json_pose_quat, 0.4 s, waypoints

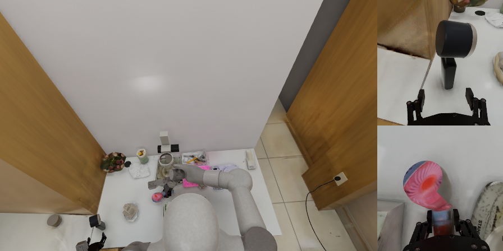R 374 171 44, -8 40 -91, 98 21 0, 34. L 135 544 89, 86 24 -45, 27 -96 0, 70. Camera -52 4 1271, 62 -1 -78, -5 -100 -3
{"right": {"position": [0.374, 0.171, 0.044], "rotation": [0.160, -0.613, -0.762, -0.132], "gripper": 0.034}, "left": {"position": [0.135, 0.544, 0.089], "rotation": [0.071, -0.844, -0.114, -0.520], "gripper": 0.070}}

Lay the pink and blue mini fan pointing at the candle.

{"right": {"position": [0.372, 0.173, 0.026], "rotation": [0.160, -0.613, -0.762, -0.131], "gripper": 0.013}, "left": {"rotation": [0.070, -0.844, -0.114, -0.520], "gripper": 0.071}}
